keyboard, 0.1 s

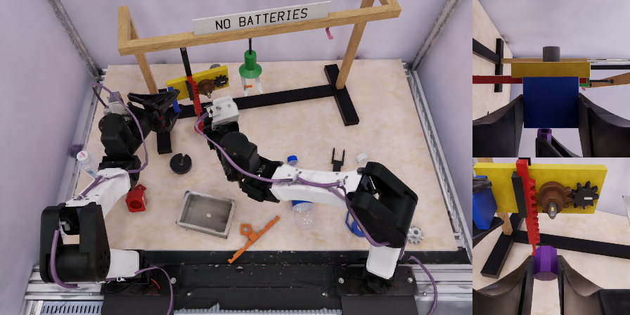R -83 702 510, -33 1 94, 94 -1 33, 22. L -186 695 562, 44 1 90, -1 -100 1, 50. Camera 960, -3 87 49, 100 4 0

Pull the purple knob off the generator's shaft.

R> f1 x22 L> x42
